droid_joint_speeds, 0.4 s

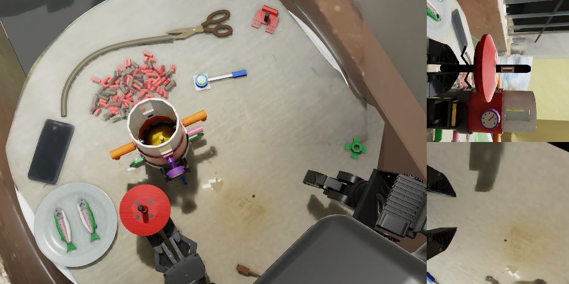R joints 69 -19 -5 -152 88 -8 57, 146 -217 100, 36 5 -93, 82 45 34, 46. L joints 0 34 -76 -85 5 -38 69, 299 87 96, 100 -9 0, -9 -100 0, 12. Camera 182 20 1005, 17 -13 -98, -61 -79 0

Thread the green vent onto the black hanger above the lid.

[0.02, -0.02, 0.29, 0.18, 0.96, 0.19, -0.03, 0.58, 0.00, 0.00, 0.00, 0.00, 0.00, 0.00, 0.00, 1.00]
